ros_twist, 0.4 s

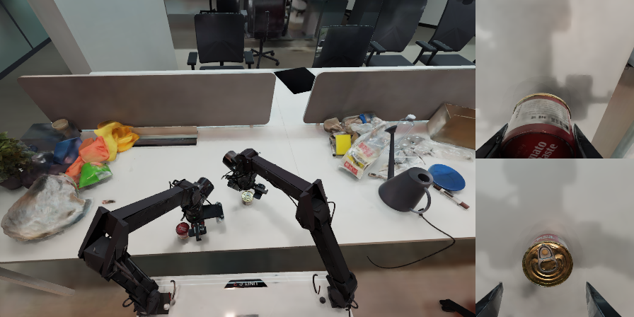R 361 -24 77, 12 -8 -99, -49 -87 1, 71. L 236 168 54, -1 1 -100, -98 -18 0, 52. Camera -98 33 835, 65 -3 -76, -3 -100 1

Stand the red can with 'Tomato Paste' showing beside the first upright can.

right_twist: {linear: {x: 0.003, y: -0.002, z: -0.022}, angular: {x: 0.00, y: 0.00, z: 0.00}}
right_gripper: {position: 0.071}
left_twist: {linear: {x: 0.002, y: -0.003, z: -0.020}, angular: {x: 0.00, y: 0.00, z: 0.00}}
left_gripper: {position: 0.011}
